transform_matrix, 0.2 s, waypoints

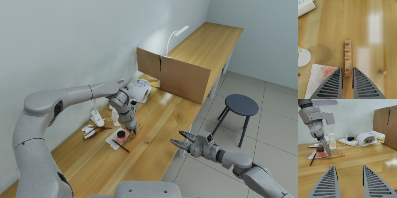R 471 -154 116, 67 66 -34, 70 -71 0, 68. L 558 92 45, 23 -12 -97, -45 -89 0, 27. Camera -125 1 878, 76 0 -64, 2 -100 2
right matrix: 0.241 0.704 0.668 0.471 0.240 -0.710 0.661 -0.154 0.940 0.001 -0.340 0.116; gripper: 0.068
left matrix: 0.862 -0.452 0.229 0.558 -0.437 -0.892 -0.116 0.092 0.256 0.000 -0.967 0.045; gripper: 0.027

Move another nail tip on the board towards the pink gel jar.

right matrix: 0.240 0.705 0.668 0.471 0.241 -0.710 0.662 -0.154 0.940 0.001 -0.340 0.116; gripper: 0.070
left matrix: 0.862 -0.452 0.230 0.571 -0.437 -0.892 -0.115 0.086 0.257 -0.001 -0.966 0.066; gripper: 0.028
